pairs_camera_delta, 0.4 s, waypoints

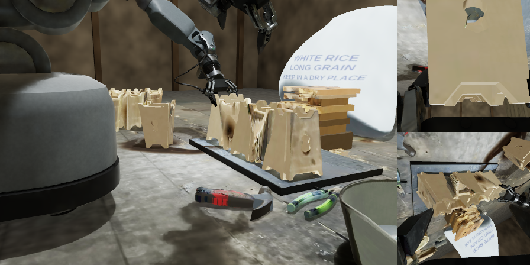R 80 -175 628, 8 53 84, -65 -62 45, 99. L 100 -88 1132, 29 83 -48, 91 -8 41, 78. Camera 298, 0 -98 -21

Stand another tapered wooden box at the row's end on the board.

R: position x=+0 y=+0 z=+0 grip=+1 | L: position x=+2 y=+6 z=-7 rotation rx=+0.0 ry=+0.2 rz=+0.1 grip=-34
